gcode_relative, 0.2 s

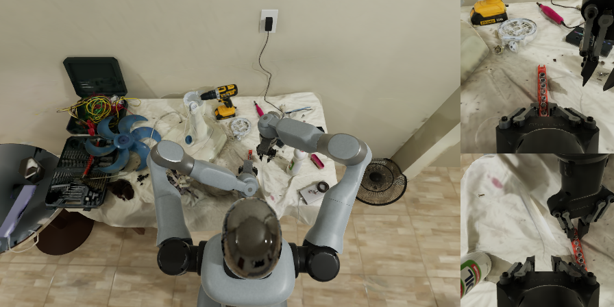R 516 -102 65, 0 0 -100, 37 93 0, 27. L 518 -27 13, 70 -8 -71, -12 -99 0, 15. Camera -160 33 1273, 51 3 -86, 2 -100 -2

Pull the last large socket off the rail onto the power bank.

T1 G91 G1 X20.0 Y19.3 Z-4.6 A0.0 B0.5 C2.3 S27.0
T2 G91 G1 X0.0 Y0.0 Z0.0 A0.0 B0.0 C0.0 S8.2
